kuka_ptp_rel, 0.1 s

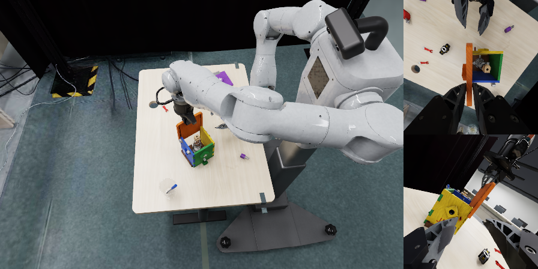R joints -65 -34 -16 -96 1 -20 -72, 320 -151 118, 91 42 -1, 35 -74 57, 59. L joints -12 -99 36 -59 -28 -4 -66, 451 -90 214, 0 1 -100, -47 88 0, 10. Camera 428 470 1071, -4 -50 -86, -100 9 0

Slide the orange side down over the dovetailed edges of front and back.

R: GRIP(59.7)
L: PTP_REL {A1 0.88, A2 -0.28, A3 0.38, A4 0.39, A5 0.39, A6 0.01, A7 0.61}
L: GRIP(0.0)
